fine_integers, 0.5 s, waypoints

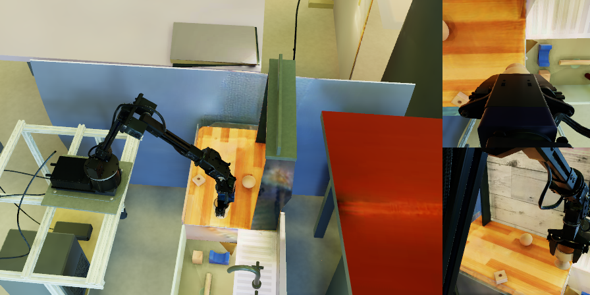R 353 -48 180, -1 -1 -100, 0 -100 1, 48. Camera 432 -733 1310, -7 62 -78, 99 12 0
35285,-4836,17987,31351,46,-149,4811

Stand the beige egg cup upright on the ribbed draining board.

40941,-13230,16230,31046,-4354,415,3634
